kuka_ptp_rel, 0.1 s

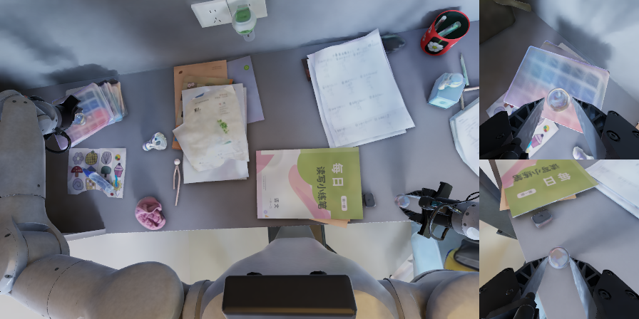R joints -11 20 -53 -115 23 -3 20, 123 -310 16, 25 43 -87, 87 -50 0, 36. L joints 44 -16 -37 -63 -126 46 46, 430 619 146, 27 27 -93, 71 -71 0, 47. Camera 152 -14 876, 15 18 -97, -6 -98 -19

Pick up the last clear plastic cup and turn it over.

R: PTP_REL {A1 -0.52, A2 1.36, A3 1.58, A4 -0.94, A5 -0.32, A6 0.48, A7 1.38}
R: GRIP(33.3)
L: PTP_REL {A1 -0.58, A2 0.34, A3 -0.31, A4 -0.34, A5 -0.65, A6 0.71, A7 1.03}
L: GRIP(47.0)
